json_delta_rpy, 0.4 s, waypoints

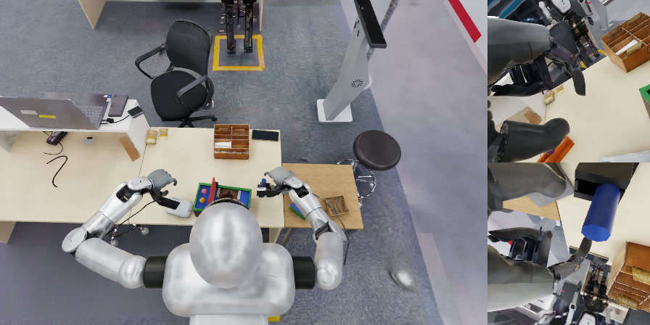R 490 -174 105, 12 8 -99, 85 51 14, 56, tips 50 110 115, 44 180 115, 15 109 55, -1 115 59, -24 114 57. L 390 293 235, 12 0 -99, -76 65 -9, 36, tips 42 -119 95, 44 -151 129, 17 -105 64, 1 -110 63, -23 -110 63. Camera -118 -38 1402, 48 0 -88, 1 -100 0

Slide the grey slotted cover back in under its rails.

{"right": {"position": {"x": 9.8, "y": -67.8, "z": -48.7}, "rotation": {"roll": -16.7, "pitch": -7.7, "yaw": -1.6}, "grip": 0.63, "thumb": {"thumb_x": -0.2, "thumb_y": 0.8, "thumb_z": -0.4}, "index": {"index_x": -0.1, "index_y": -1.0, "index_z": 0.2}, "little": {"little_x": 0.0, "little_y": 0.0, "little_z": -0.1}}, "left": {"position": {"x": -0.2, "y": -0.2, "z": -0.2}, "grip": 0.44, "thumb": {"thumb_x": -0.4, "thumb_y": -0.7, "thumb_z": -1.3}, "index": {"index_x": -0.2, "index_y": 1.7, "index_z": -0.2}, "ring": {"ring_x": 0.0, "ring_y": 0.0, "ring_z": -0.1}, "little": {"little_x": 0.0, "little_y": 0.0, "little_z": -0.1}}}
